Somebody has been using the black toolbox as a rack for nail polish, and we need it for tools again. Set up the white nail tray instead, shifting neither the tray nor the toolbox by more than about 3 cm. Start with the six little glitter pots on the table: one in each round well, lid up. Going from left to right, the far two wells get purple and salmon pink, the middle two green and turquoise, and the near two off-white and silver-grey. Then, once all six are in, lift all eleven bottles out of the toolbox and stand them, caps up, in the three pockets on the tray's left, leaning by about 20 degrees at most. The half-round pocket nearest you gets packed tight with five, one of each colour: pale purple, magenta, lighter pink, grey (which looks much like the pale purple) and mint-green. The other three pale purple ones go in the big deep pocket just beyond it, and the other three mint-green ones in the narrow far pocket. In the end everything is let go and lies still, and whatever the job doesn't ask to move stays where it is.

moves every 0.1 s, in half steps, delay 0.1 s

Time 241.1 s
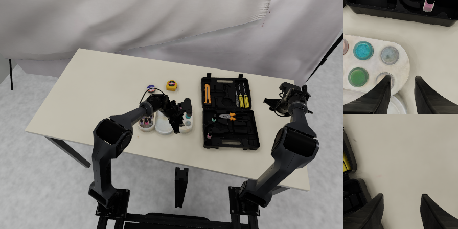C560 R622711377517593532589499455040 L512718365541591506509503400025

L580504479499510504500
L582504479499510504500
L582506479499510504500
L580508479499508504500
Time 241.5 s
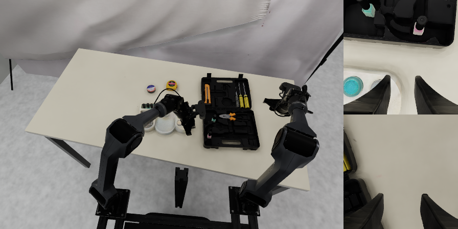C560 R622711377517593532589499455040 L526720362538592503503502400025

L552506484499506504500
L546506485
L543506488498504502500
L545506490
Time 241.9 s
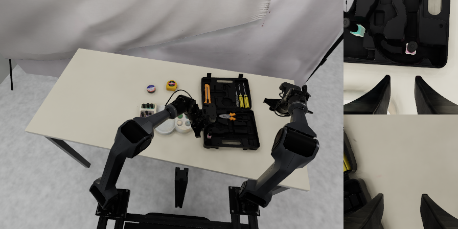C560 R622711377517593532589499455040 L534721360537593502500502400025

L534506488500504502500
L526510489
L521512492500504500500
L517512495
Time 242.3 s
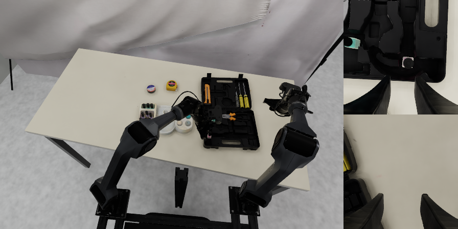C560 R622711377517593532589499455040 L539723359536593501498502400025

L515512495
L517510495
L519508494
L519508494500502500500
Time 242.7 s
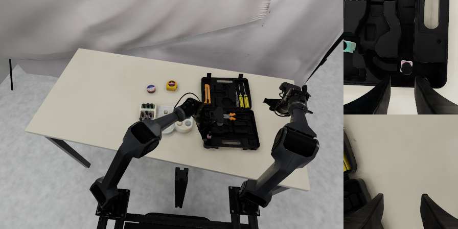C560 R622711377517593532589499455040 L541726358535594500497501400025

L516504497
L509500496
L506498497
L504496497
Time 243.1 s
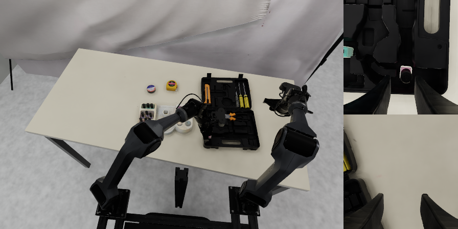C560 R622711377517593532589499455040 L542727358535594500497501400025

L504496497
L503496495
L503496495
L502498498
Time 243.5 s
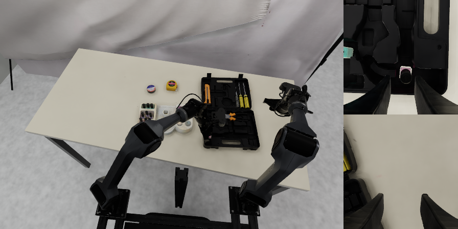C560 R622711377517593532589499455040 L543727358535594500497501400025

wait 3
L500504500
L500510498
L499512496498500502500
L498518498
L498522500
L498522500
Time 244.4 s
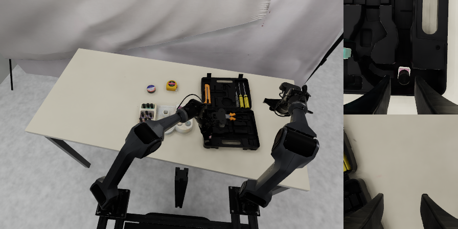C560 R622711377517593532589499455040 L543728358534594499497500400025

L498518500
L500514502
L498512500
L498510500
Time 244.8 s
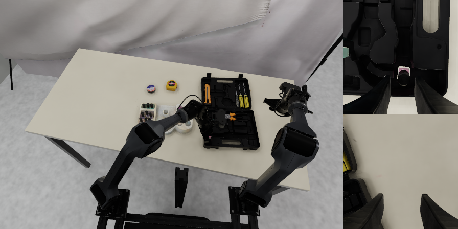C560 R622711377517593532589499455040 L542729358534594499497500400025

L500510500
L500510502498500500495
L498508500498500500495
L498506500
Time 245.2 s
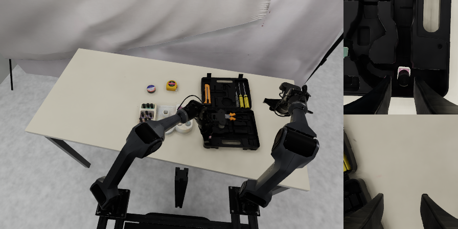C560 R622711377517593532589499455040 L542730358533594499497500400021

hold
hold
hold
L500498500500500500486
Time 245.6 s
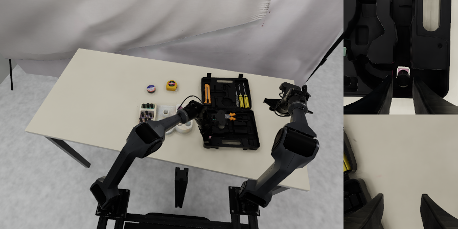C560 R622711377517593532589499455040 L542730357534594498497500400020

L500500500500500500486
L500500500500500500493
L500500500500500500493
L500500500500500500493
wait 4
L500490500
L500482500502500498490
L500458498505500495490
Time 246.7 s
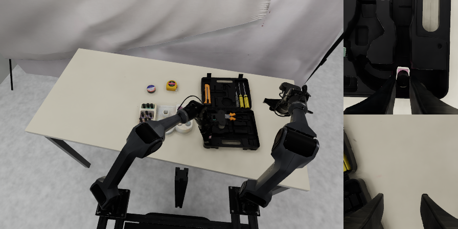C560 R622711377517593532589499455040 L542730357534594498497500400014

L497436496507500493490
L496406499505488493490
L492390501503476493490
L474386505499462496490
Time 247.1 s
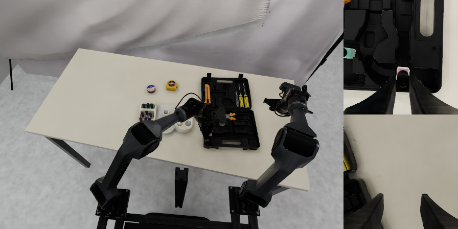C560 R622711377517593532589499455040 L542719357537593502501501400014

L463384507499454496490
L447402510499452496490
L432426508498452498490
L420456508498452498490
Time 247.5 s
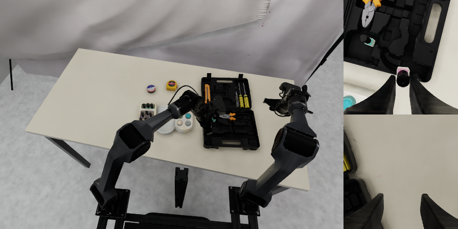C560 R622711377517593532589499455040 L536703358538592511526501403014

L411472514498450498490
L412486518499450496490
L412492520501450496490
L416498519503450495490
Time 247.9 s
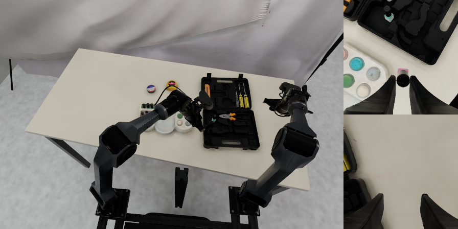C560 R622711377517593532589499455040 L521701359534592518550498414014

L416500519505448495490
L416500519505448493490
L416498519505448493490
L416498519505450493490
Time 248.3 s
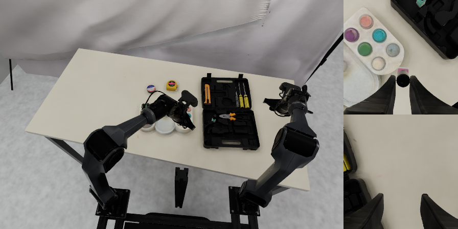C560 R622711377517593532589499455040 L507702360529592527573497431014

L416500519505450493490
L414500520505450495490
L414502520507450495490
L412502518507450495490
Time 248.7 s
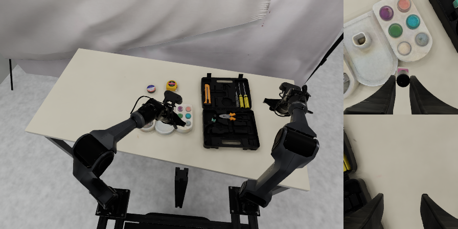C560 R622711377517593532589499455040 L494704362522591535589496454014

L412502518507452495490
L412502518507454495490
L414502518507458495490
L441500513506472497490
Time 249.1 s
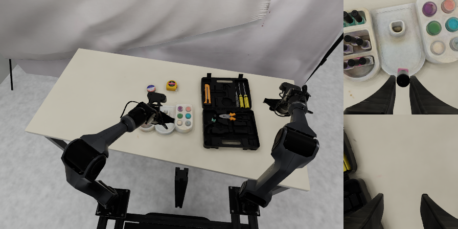C560 R622711377517593532589499455040 L479706364514590541598495479014

L449502511506478497490
L453502511506480499490
L453504511506480499490
L461500511506484499490
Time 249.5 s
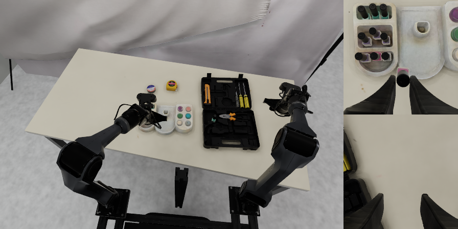C560 R622711377517593532589499455040 L471707365509590543599494492014

L471504509506488499490
L477506508506492499490
L481508508506492499490
L483506507506494499490
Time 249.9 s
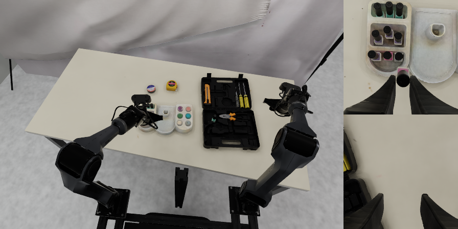C560 R622711377517593532589499455040 L467709365507589544600493498014

L485506507504494499490
L485506507504494501490
L483506507504494501490
L487506506
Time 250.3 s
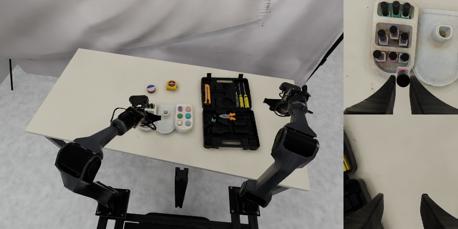C560 R622711377517593532589499455040 L465711366506589545600493501014

L491504506
L497502505
L496500503
L496500503
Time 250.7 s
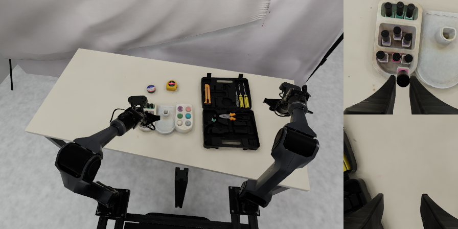C560 R622711377517593532589499455040 L464711366505589546600493502014

L496500503
hold
hold
hold
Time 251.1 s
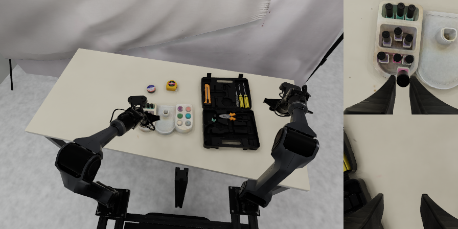C560 R622711377517593532589499455040 L464711366505588547600493502014

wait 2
L500508502498500500490
L499516506496498501490
L501530508491500504490
L503536508491500504490
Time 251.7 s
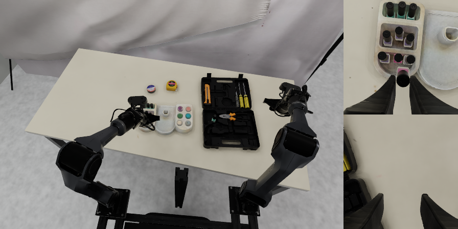C560 R622711377517593532589499455040 L463714366504589544600495502014

L506532509491500504490
L506524509492500503490
L506518509
L505514507496500501490
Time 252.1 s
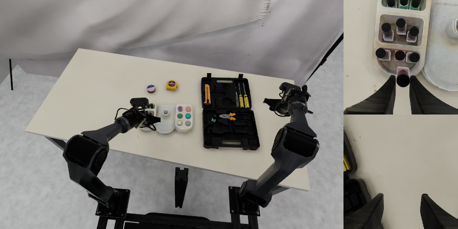C560 R622711377517593532589499455040 L464719367502592540600497503014

L505514507496500501490
L506510509
L506510509498500500490
L506508509498500500490
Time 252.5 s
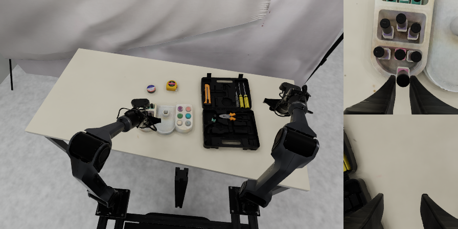C560 R622711377517593532589499455040 L464722367501593537600498503014

L505504507
L505500507
L505496507
L505496507
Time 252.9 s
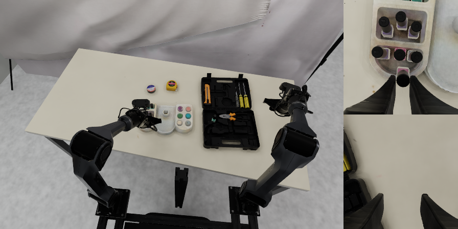C560 R622711377517593532589499455040 L464723367500593537600499503014

L505494507
L505494507
L503496504
hold
hold
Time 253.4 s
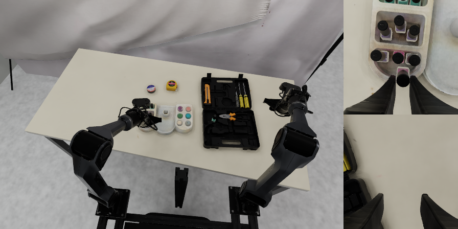C560 R622711377517593532589499455040 L464723368501593537600498503014

hold
L500504502
L500508502496500503490
L501508506
L499504508498500500490
L497502507
L497502505
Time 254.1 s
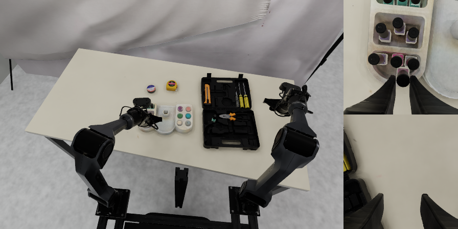C560 R622711377517593532589499455040 L465724369500593537600499503014

L500506502
L502512500498500500490
L504516499496500503490
L504520499
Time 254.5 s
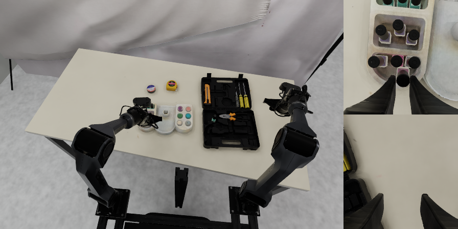C560 R622711377517593532589499455040 L464725370500593536600499503014

L502514500
L504506499
L504500499
L504500499
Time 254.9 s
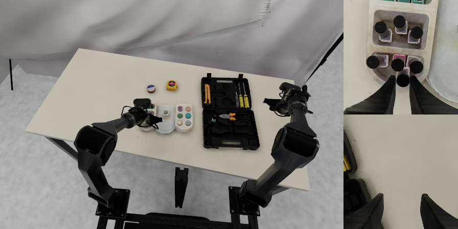C560 R622711377517593532589499455040 L464727370499594534600500504014

hold
L504498499
hold
hold
hold
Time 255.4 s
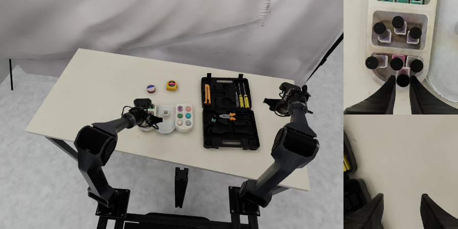C560 R622711377517593532589499455040 L465727370499594535600500503014

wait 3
L500500500498500500514
hold
L500496500
L500494500500500500491
L500488500502500498490
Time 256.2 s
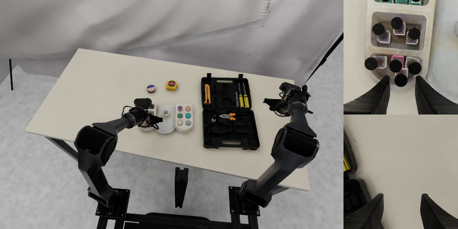C560 R622711377517593532589499455040 L465726370499594535600500503022

L498480498504500497494
L510466500504504497500
L522460500504508499500
L547464504502514500509
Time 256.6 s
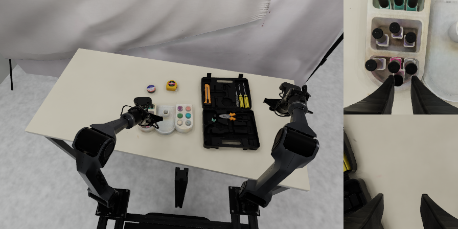C560 R622711377517593532589499455040 L467723370501593537600499501017

L569470508502520502509
L579480508502524502505
L583494507500526502500
L580502506500528502500
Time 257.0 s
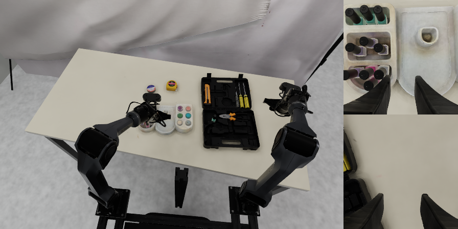C560 R622711377517593532589499455040 L479718373506591540599499488025

L581504508500530502500
L581504508502532502500
L583504509502534502500
L585504509502536502500
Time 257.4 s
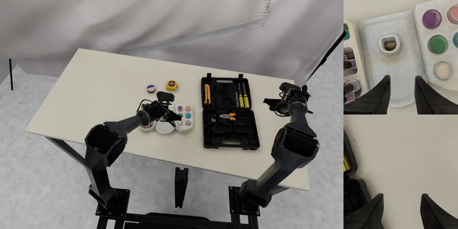C560 R622711377517593532589499455040 L493718374513591540595500470025

L587502510504536499500
L587502508504536499500
L587502508504538499500
L587502510506538497500
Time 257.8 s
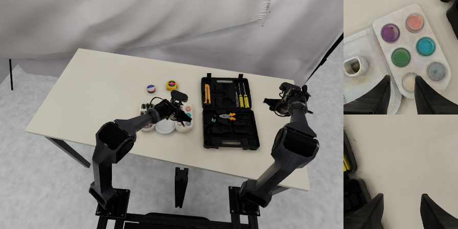C560 R622711377517593532589499455040 L507719376522590539587500451025

L587502510504538497500
L587502510504536497500
L589502508504536497500
L587504507502536498500
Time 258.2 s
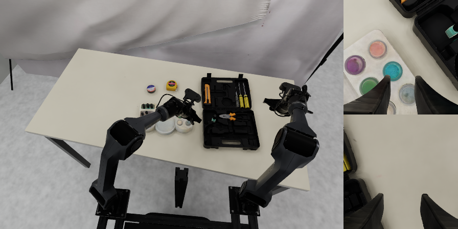C560 R622711377517593532589499455040 L522719379531588536575501434025

L584504505502536500500
L584506505502534500500
L582506503502532498500
L555506500500522498500
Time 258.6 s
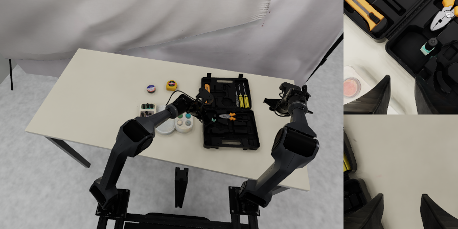C560 R622711377517593532589499455040 L537719381539586532561502421025

L547508500498518498500
L545510502498514500500
L545510502498514500500
L536508497498512500500
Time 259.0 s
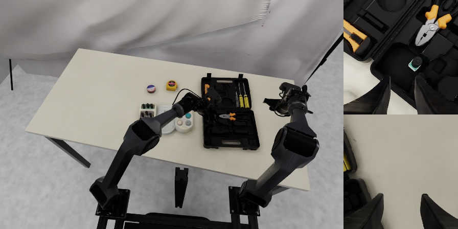C560 R622711377517593532589499455040 L545721382543586529554502416025

L526512497496510501500
L520514498498508500500
L516516499498508498500
L514516497498506498500
